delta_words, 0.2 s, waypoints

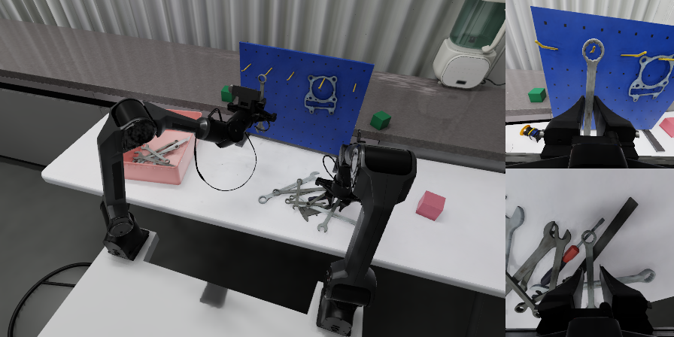R 269 742 562, 4 100 2, 83 -3 -56, 26. L 26 517 808, 42 8 91, 91 -1 -42, 14. Camera 765, 0 72 70, 100 0 0

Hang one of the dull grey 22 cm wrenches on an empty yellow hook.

R right 0 tipaway 0 close 1 L right 4 down 1 away 3 tipaway 0 close 14
